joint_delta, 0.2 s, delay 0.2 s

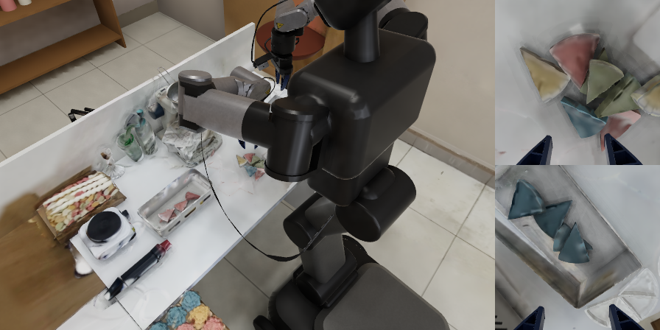R joints -84 -62 88 -80 84 -69 64, 430 -261 166, 0 0 -100, 89 -45 0, 42. L joints -85 34 -91 -97 -102 -69 -130, 312 30 107, 0 0 -100, -71 -70 0, 34. Camera -276 610 1011, 45 -44 -77, -70 -72 0

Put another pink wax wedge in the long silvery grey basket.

R500500500500500500500499 L507479498535498505505524
